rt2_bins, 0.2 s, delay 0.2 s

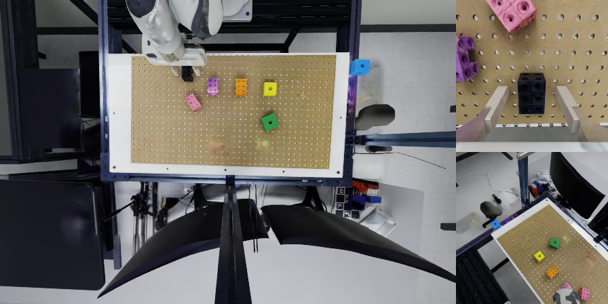R 321 -171 31, 0 0 -100, -2 -100 0, 78. Camera 624 13 694, 6 -1 -100, 0 100 -1

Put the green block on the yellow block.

0 129 128 128 128 128 128 0
